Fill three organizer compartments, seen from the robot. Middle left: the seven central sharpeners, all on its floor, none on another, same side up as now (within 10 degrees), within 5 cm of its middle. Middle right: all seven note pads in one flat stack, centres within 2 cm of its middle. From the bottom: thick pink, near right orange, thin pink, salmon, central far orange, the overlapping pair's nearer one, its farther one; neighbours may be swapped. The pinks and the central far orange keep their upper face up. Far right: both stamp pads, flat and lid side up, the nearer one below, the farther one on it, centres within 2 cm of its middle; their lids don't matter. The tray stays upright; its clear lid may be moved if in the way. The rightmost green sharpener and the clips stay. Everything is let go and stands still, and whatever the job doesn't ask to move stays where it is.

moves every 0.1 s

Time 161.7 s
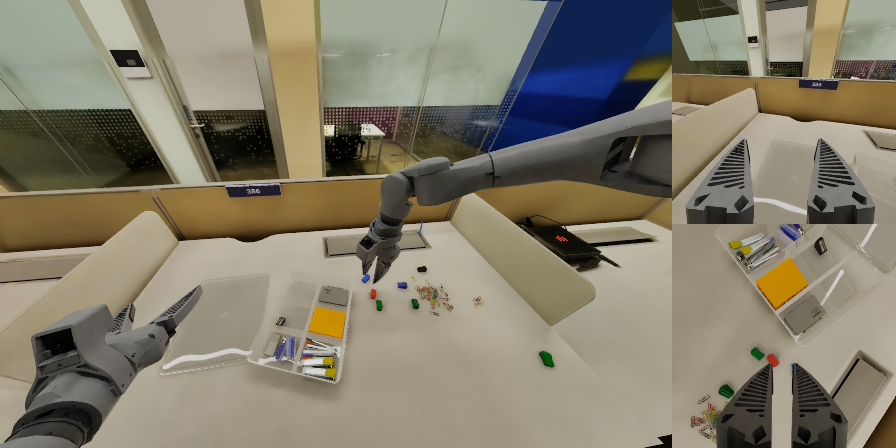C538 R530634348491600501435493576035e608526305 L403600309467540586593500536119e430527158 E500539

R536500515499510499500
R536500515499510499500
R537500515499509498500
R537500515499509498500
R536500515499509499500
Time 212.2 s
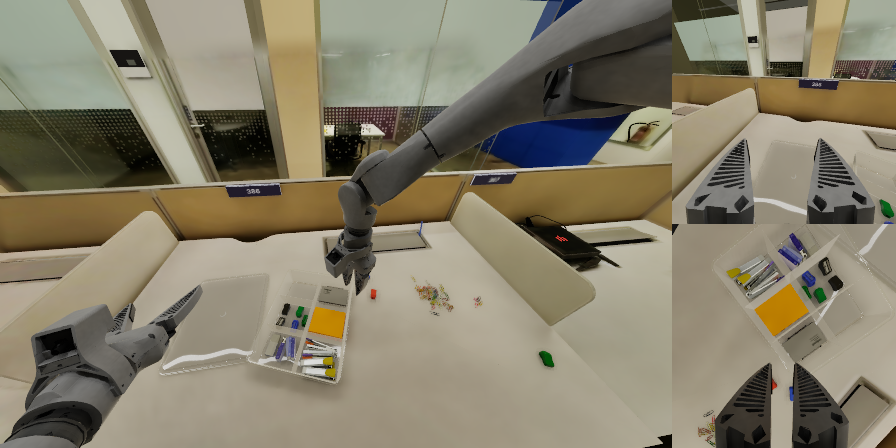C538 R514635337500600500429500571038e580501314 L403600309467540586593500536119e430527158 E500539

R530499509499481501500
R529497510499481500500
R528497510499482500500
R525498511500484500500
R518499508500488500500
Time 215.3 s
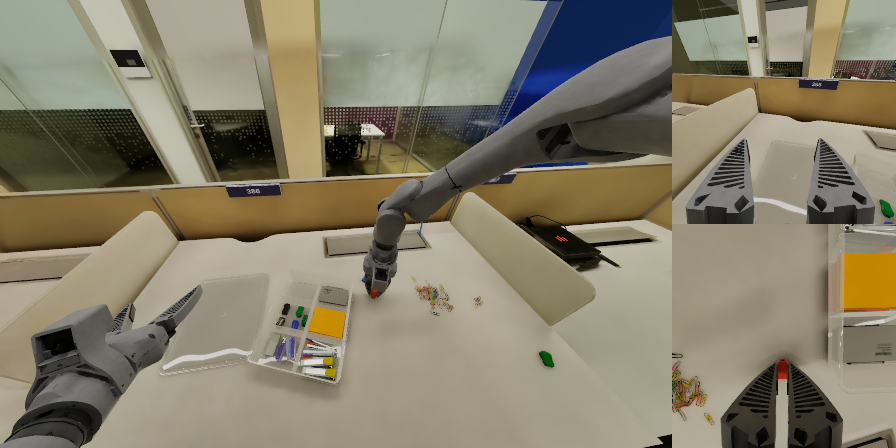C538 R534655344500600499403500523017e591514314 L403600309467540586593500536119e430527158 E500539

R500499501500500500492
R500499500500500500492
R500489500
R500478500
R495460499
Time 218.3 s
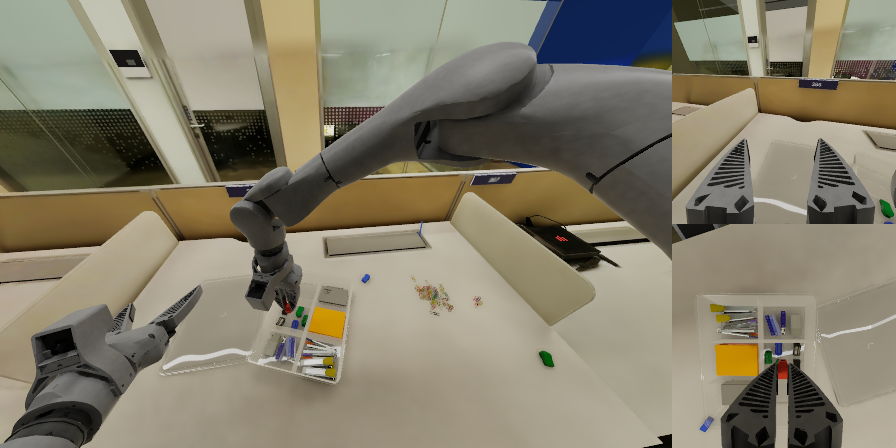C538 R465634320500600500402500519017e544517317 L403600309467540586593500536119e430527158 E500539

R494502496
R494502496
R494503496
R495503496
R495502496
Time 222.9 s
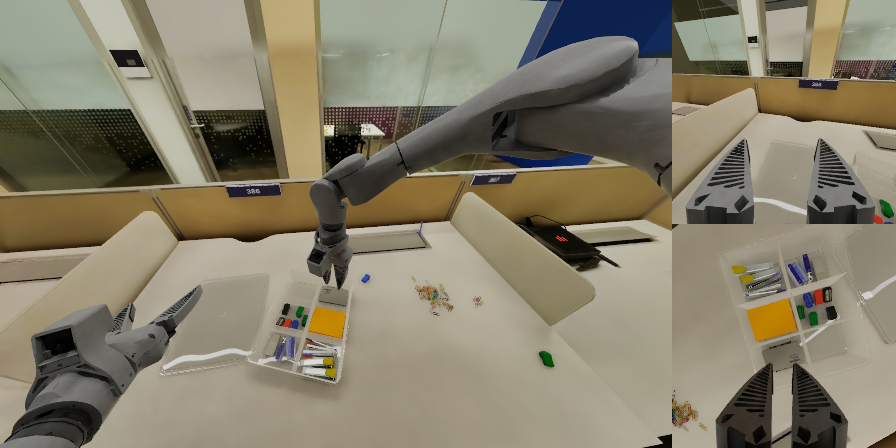C538 R497634340501600500411501546035e573516319 L403600309467540586593500536119e430527158 E500539

R531499520500507501500
R532499521500507501500
R532500522500507500500
R532500523500507500500
R533499523500508500500
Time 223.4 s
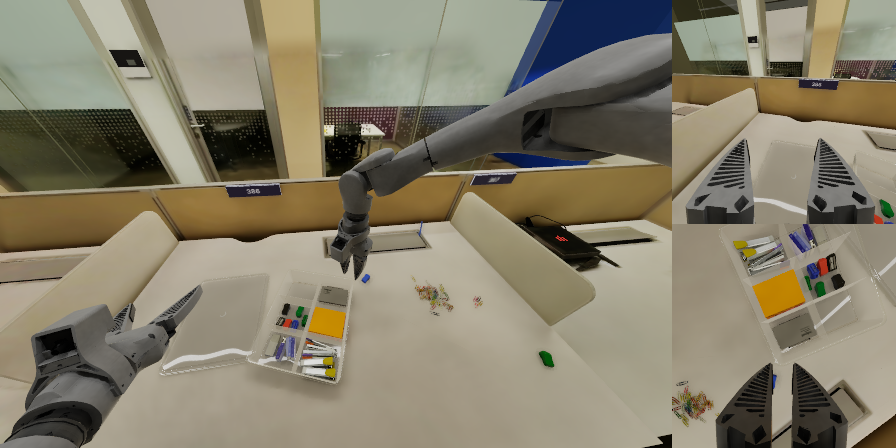C538 R514635351500600499418500557035e584516317 L403600309467540586593500536119e430527158 E500539

R533499522500508500500
R521499514500504500500
R519502511500503499500
R520504512500504499500
R521504513500505499500
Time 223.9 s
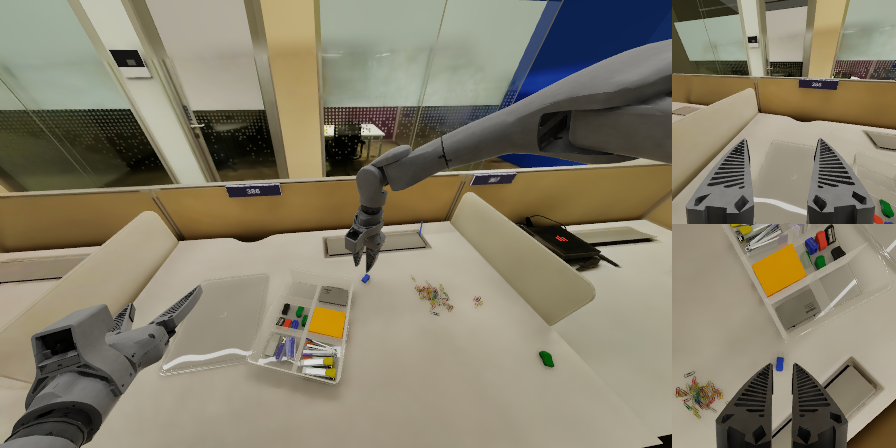C538 R524635358500600500423500564035e590516315 L403600309467540586593500536119e430527158 E500539

R517504509500504500500
R511503505
R506507503
R504510502500502500500
R504511501
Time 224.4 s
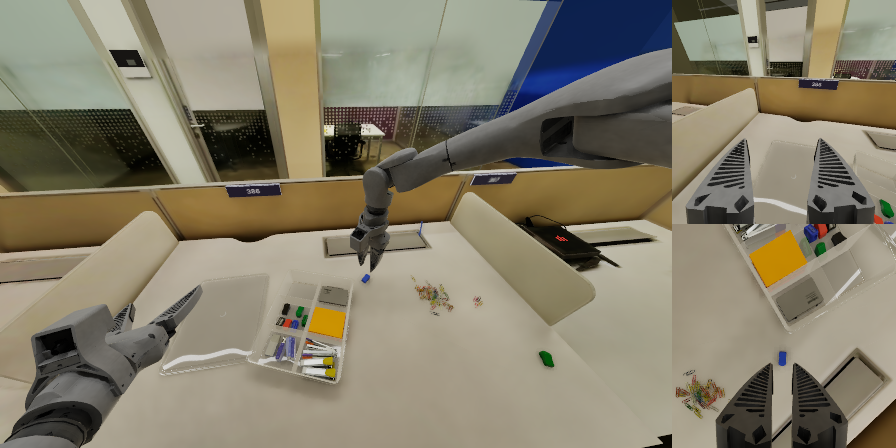C538 R527637360500600500425500566035e591518314 L403600309467540586593500536119e430527158 E500539

R503509502e497500501
R503508502500501499500e496499501
R501505501500501500500
R501505501
R502507501499502500500
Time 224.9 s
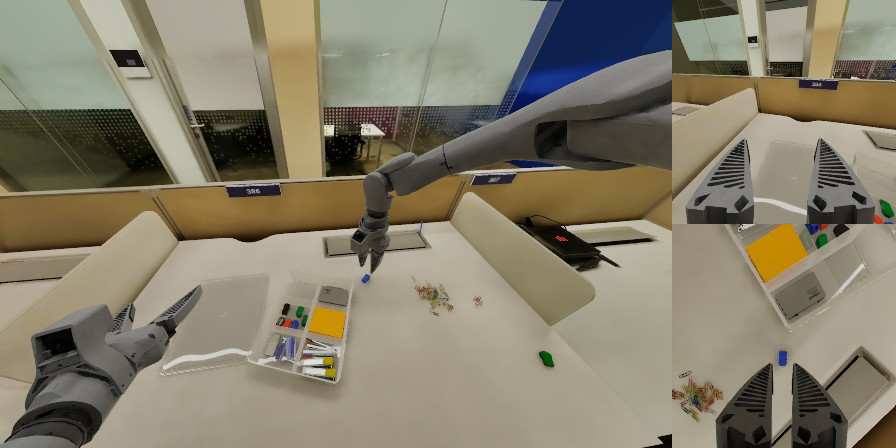C538 R528640360500600500426500567035e591518315 L403600309467540586593500536119e430527158 E500539

R502506501
R501503499
R501502498
R501501498
R501501498
R501501498
R501501498
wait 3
R500513499500501500500
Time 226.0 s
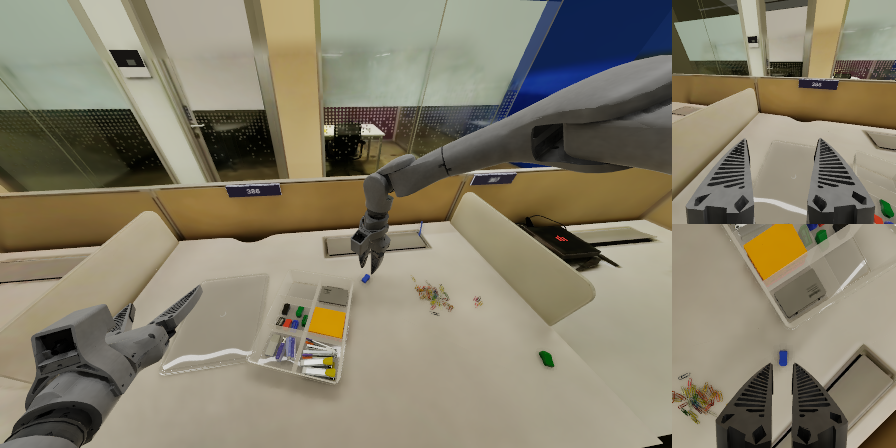C538 R529642361500600499427501568035e590520315 L403600309467540586593500536119e430527158 E500539

R499525499
R499529501
R500527502
R500519502
R500512502
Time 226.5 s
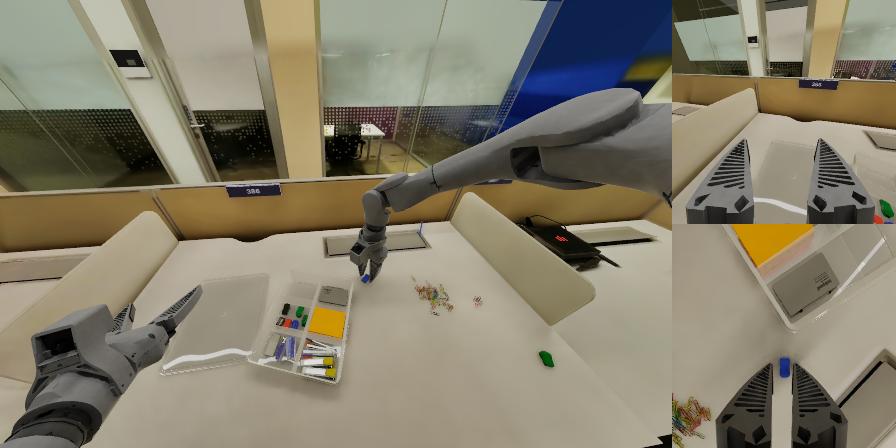C538 R529653360500600498428501569035e589526316 L403600309467540586593500536119e430527158 E500539

R500506503
R500504503
R499502503501500500474
R499501503501500500474
R500500503501500500488
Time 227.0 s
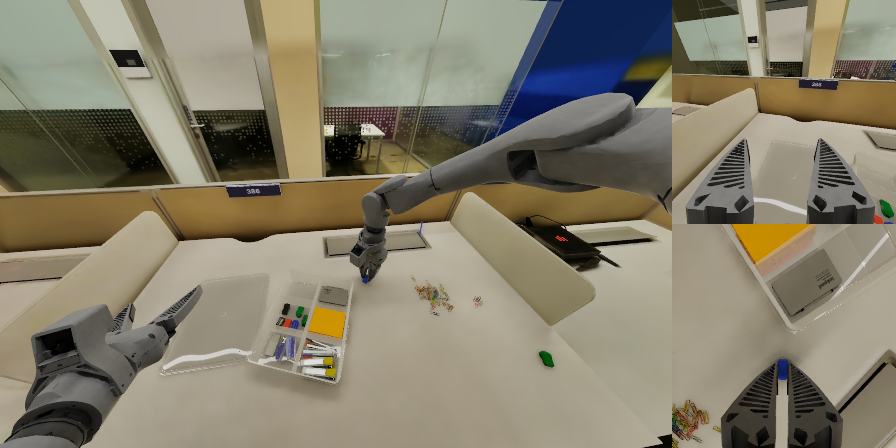C538 R529654360500600498428501569017e588527316 L403600309467540586593500536119e430527158 E500539

R500500503501500500492
R500500503501500500492
R500500503501500500492
R500489502
R500478502
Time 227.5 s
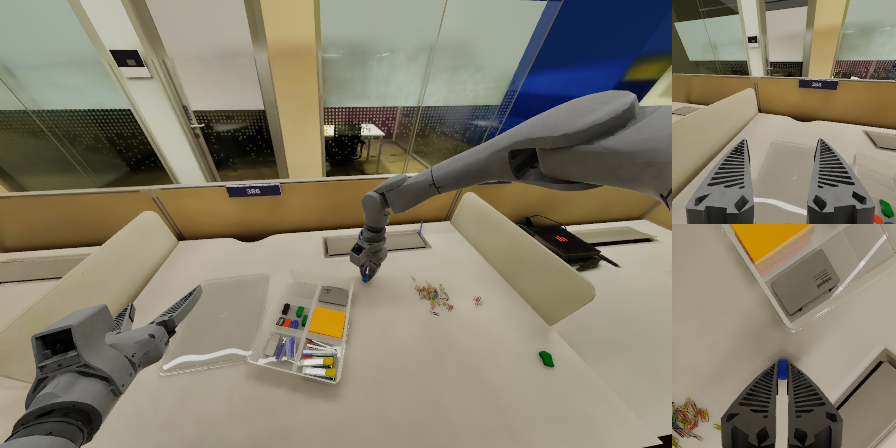C538 R529652360500600499428501569017e588526316 L403600309467540586593500536119e430527158 E500539

R498460500500496500490e510482496
R495447499500492501490e511476494
R481452491500489501490
R466460485501488500490
R460478480500489500490
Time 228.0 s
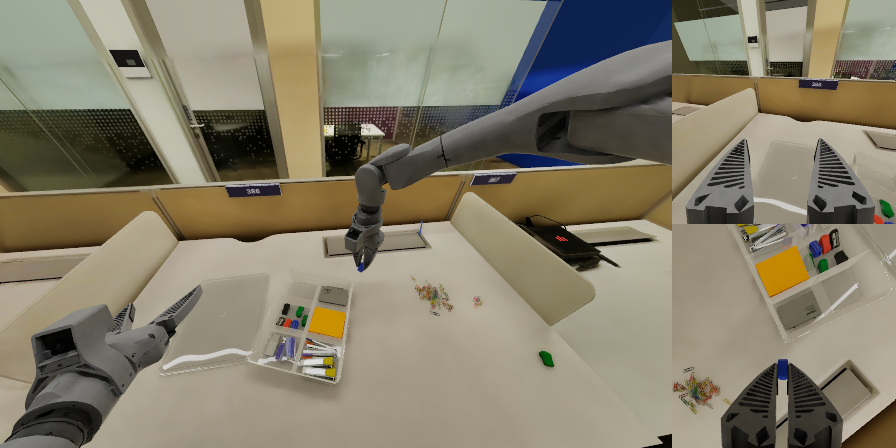C538 R520633357500600500418500558017e588517315 L403600309467540586593500536119e430527158 E500539

R463491480500492500490
R466498481499493500490
R465499480499493500490
R465500480499493500490
R466500480499493500490
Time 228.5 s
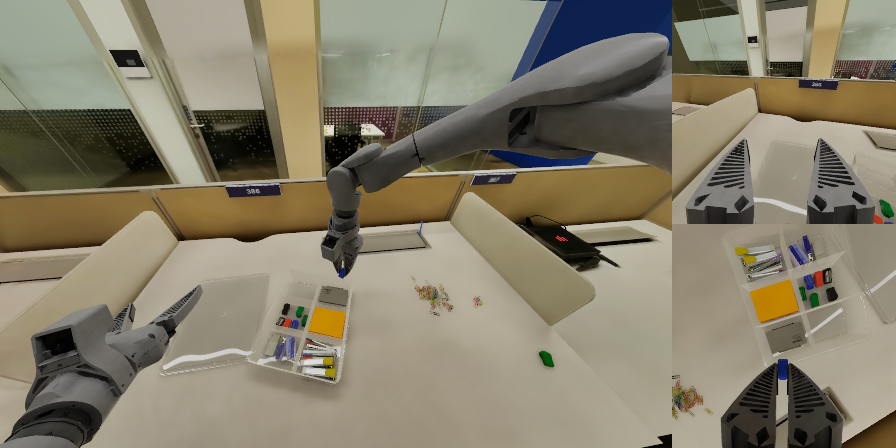C538 R503632348500600500412499547017e577515318 L403600309467540586593500536119e430527158 E500539

R466500480499493499490
R466499480499493499490e470497503
R466500480499493500490e471496502
R465499482500493500490
R465498482500493500490
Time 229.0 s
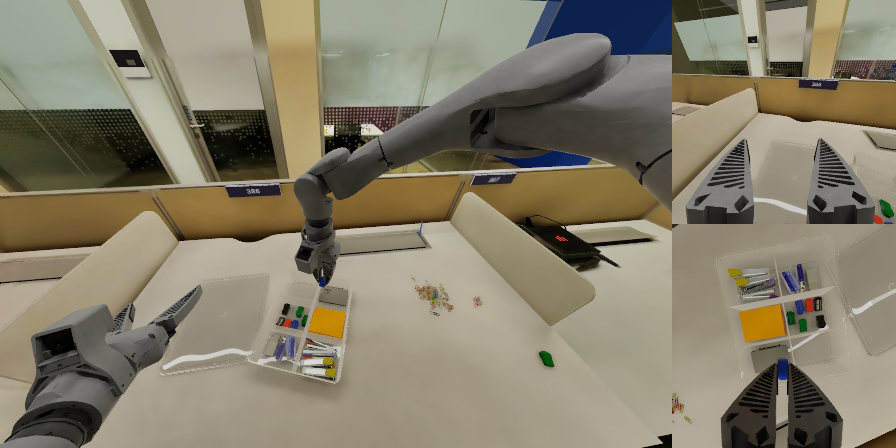C538 R487632340500600500407500536017e564516319 L403600309467540586593500536119e430527158 E500539

R464498481500493500490
R466500480499493500490
R468501481499493500490
R472501483499494500490
R478500486499495500490
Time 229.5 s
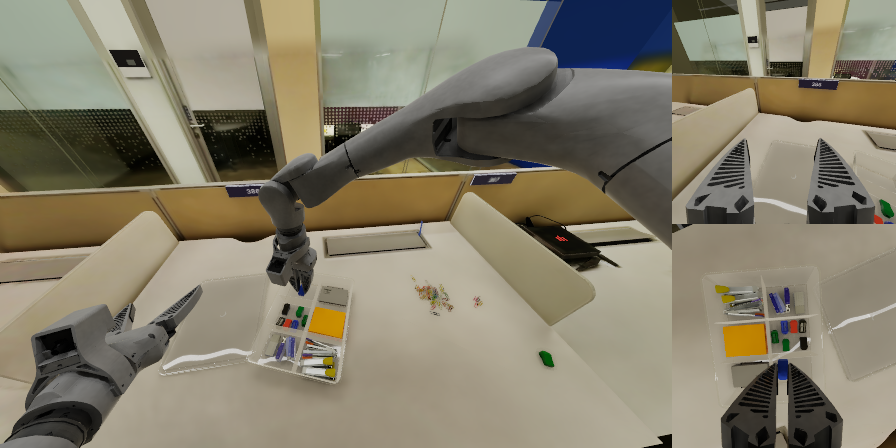C538 R472632332500600500404500526017e552518319 L403600309467540586593500536119e430527158 E500539

R483503489500496500490e482499496
R486505491500496500490e484499496
R488504493500497500490
R490503494
R493503494499498500490
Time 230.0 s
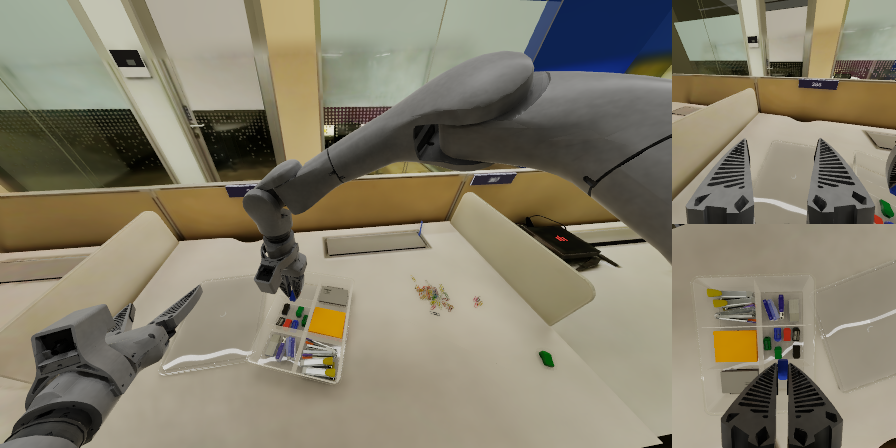C538 R466634329500600500402500521017e546519317 L403600309467540586593500536119e430527158 E500539

R494503495
R494502496
R495502496
R496502496500498499490
R496501496
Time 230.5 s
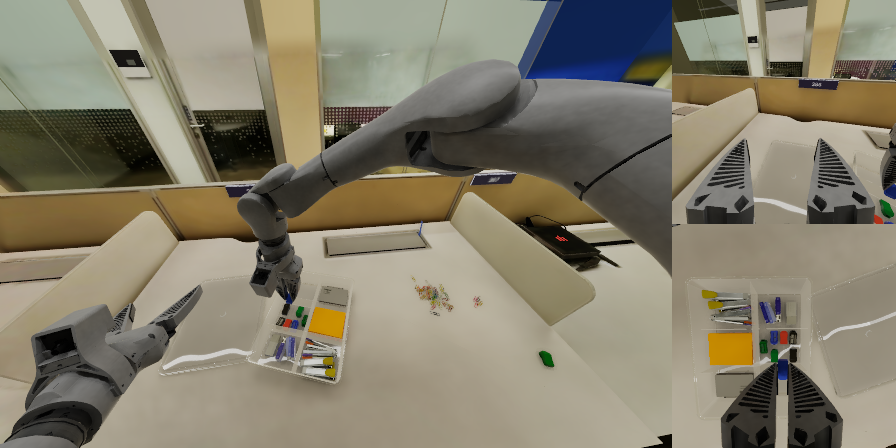C538 R464635328500600500402500520017e543520317 L403600309467540586593500536119e430527158 E500539

R497501497
R499500498
hold
hold
hold
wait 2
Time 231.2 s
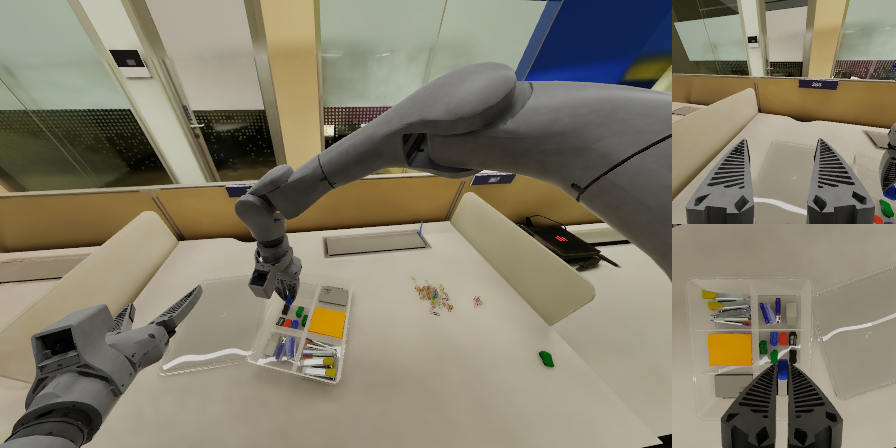C538 R463636327501600500402501519017e542522316 L403600309467540586593500536119e430527158 E500539

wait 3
R499514498
R499528497
R501535499
R501534502
R500524502e501524499
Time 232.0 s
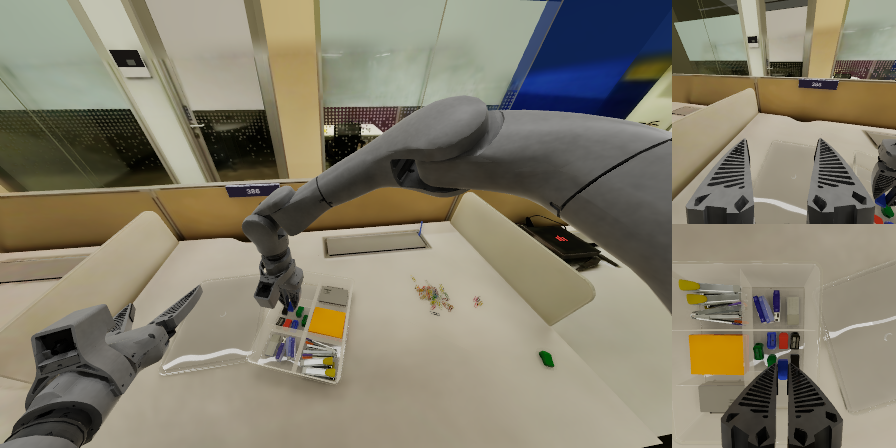C538 R463648328501600500402501519017e541528316 L403600309467540586593500536119e430527158 E500539

R499515499e503520500
R500509497
R501505500
R501502501500500500514
R501501501500500500505
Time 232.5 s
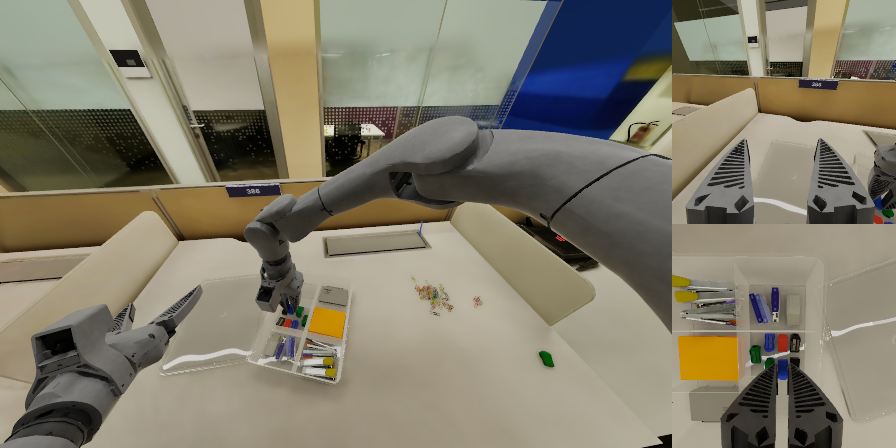C538 R463651327500600500402500518021e541533316 L403600309467540586593500536119e430527158 E500539

hold
hold
hold
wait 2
R501488501
R501475501
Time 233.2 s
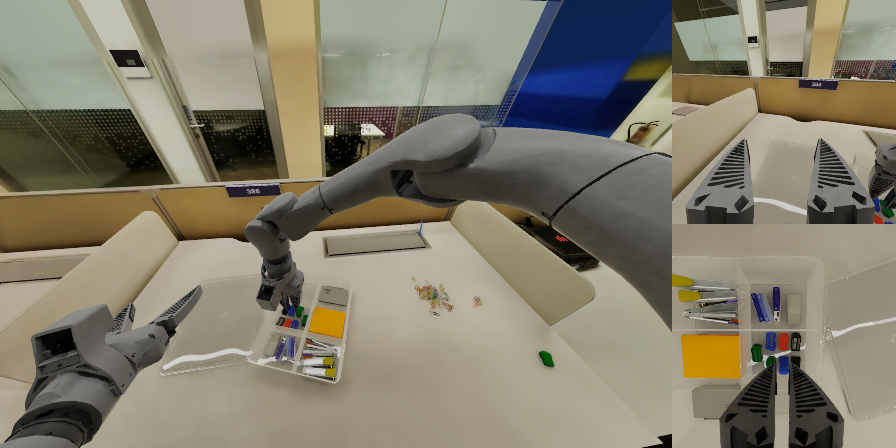C538 R463648328500600500402501518022e542531316 L403600309467540586593500536119e430527158 E500539

R500456500500500500516
R501446501500500500516
R508450506500500500526
R515459510500500500518
R515477508500500500527
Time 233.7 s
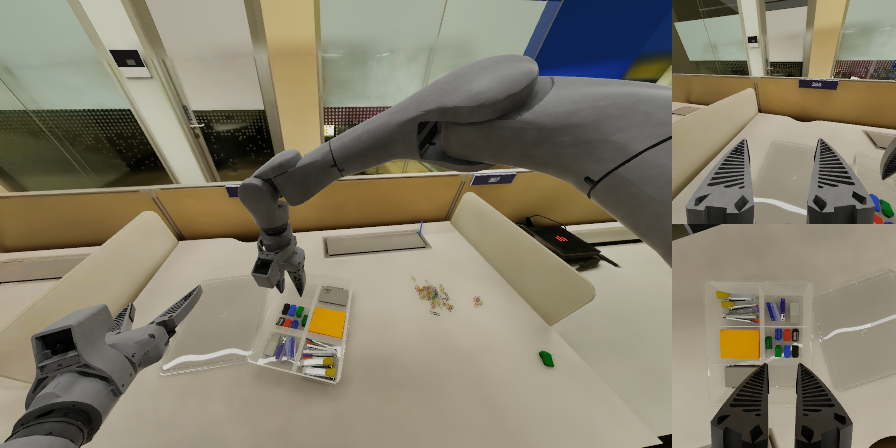C538 R467628330500600499402501518055e547519318 L403600309467540586593500536119e430527158 E500539

R510490505500500501519
R507497502500500500510
R506499503e502486498
R506500502e500484498
R503497503
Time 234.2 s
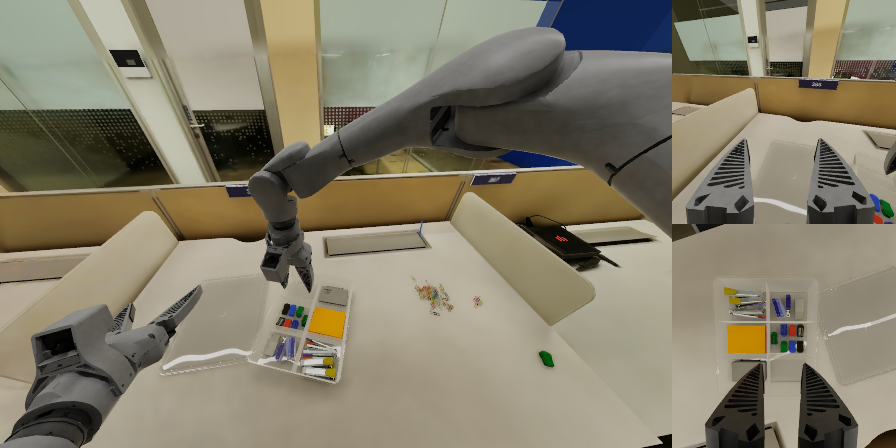C538 R471627332501600499402501519068e550514318 L403600309467540586593500536119e430527158 E500539

R503498502
R504499501
R503499500
Re500492498
Re499492498
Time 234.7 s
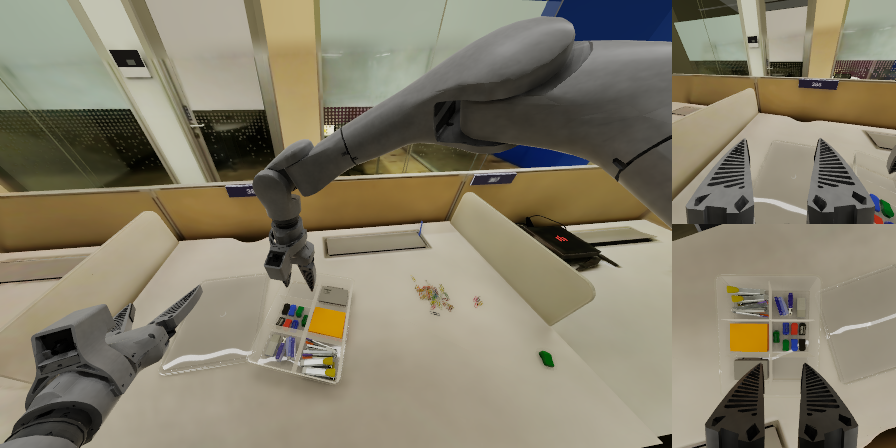C538 R472627332501600499402501519068e551513318 L403600309467540586593500536119e430527158 E500539

hold
hold
hold
hold
hold
hold
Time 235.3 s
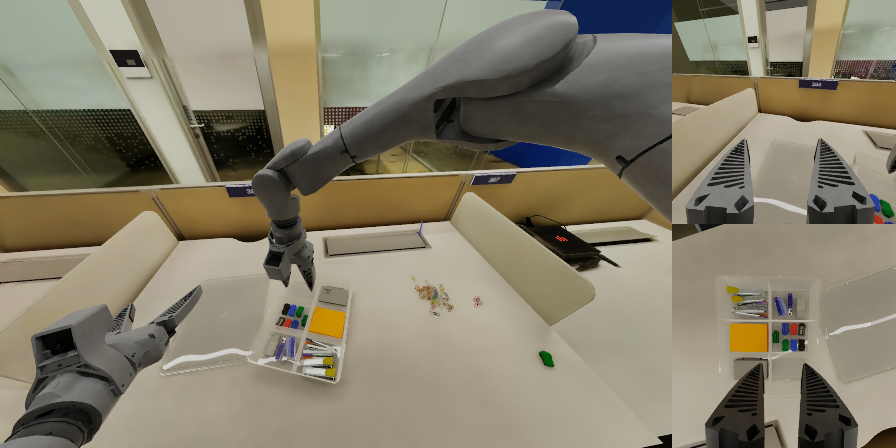C538 R472626332500600499402500518068e550512317 L403600309467540586593500536119e430527158 E500539

hold
hold
hold
hold
hold
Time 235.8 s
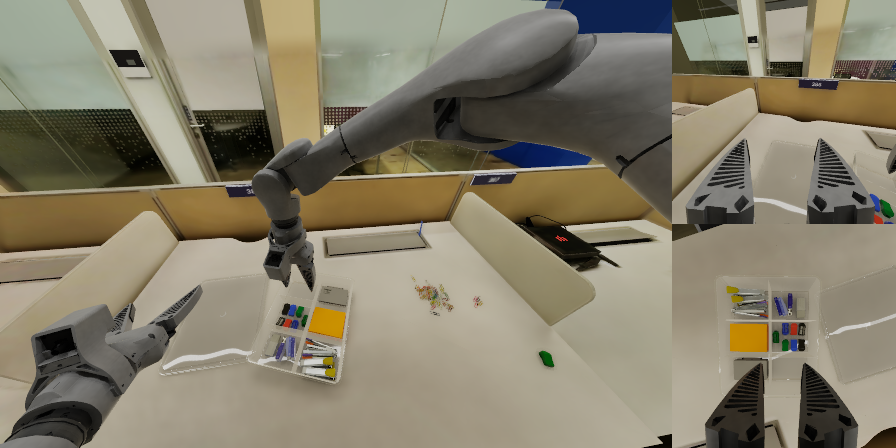C538 R472626332500600499402501518068e550512317 L403600309467540586593500536119e430527158 E500539

hold
hold
hold
hold
hold
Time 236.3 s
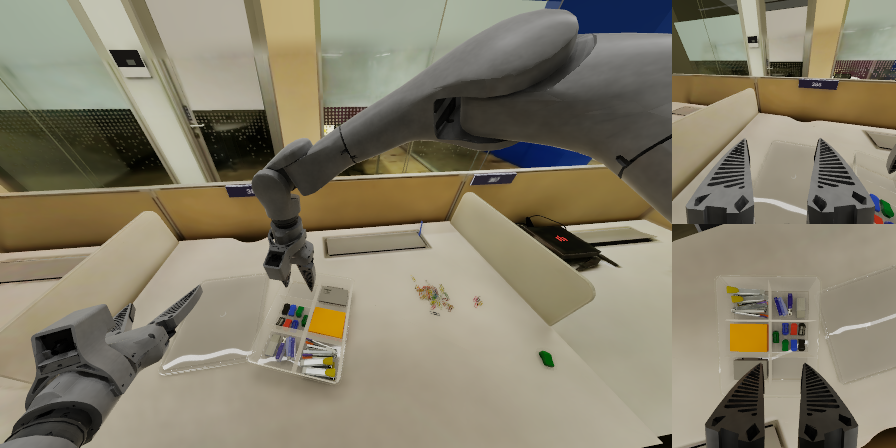C538 R472626332500600499402501518068e550512317 L403600309467540586593500536119e430527158 E500539

done
